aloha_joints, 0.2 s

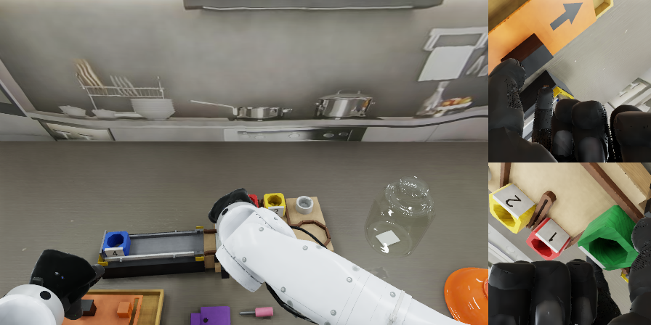R joints -54 -75 27 -82 -82 15 42, 511 12 78, -1 0 -100, -99 -14 1, 40, tips -26 -124 179, -27 -183 179, -13 -137 112, 2 -131 102, 13 -132 90. L joints 92 -22 -47 -123 74 36 -33, 364 269 88, 6 -1 -100, 100 6 6, 31, tips -2 130 183, -4 176 182, 2 139 117, 13 138 107, 27 128 86. Camera 73 -8 682, 73 0 -68, 1 -100 1
[1.612, -0.382, -0.812, -2.155, 1.289, 0.637, -0.569, 0.33, -0.002, 0.130, 0.183, -0.004, 0.176, 0.182, 0.002, 0.139, 0.117, 0.013, 0.138, 0.107, 0.027, 0.128, 0.086, -0.941, -1.305, 0.469, -1.423, -1.424, 0.263, 0.730, 0.43, -0.026, -0.124, 0.179, -0.027, -0.183, 0.179, -0.013, -0.137, 0.112, 0.002, -0.131, 0.102, 0.013, -0.132, 0.090]

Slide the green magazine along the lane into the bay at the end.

[1.612, -0.382, -0.812, -2.155, 1.289, 0.637, -0.569, 0.36, -0.001, 0.130, 0.183, -0.003, 0.176, 0.182, 0.002, 0.139, 0.117, 0.013, 0.138, 0.107, 0.027, 0.128, 0.086, -0.960, -1.206, 0.500, -1.482, -1.390, 0.230, 0.697, 0.00, -0.026, -0.124, 0.179, -0.027, -0.183, 0.179, -0.013, -0.137, 0.112, 0.002, -0.131, 0.102, 0.013, -0.132, 0.090]
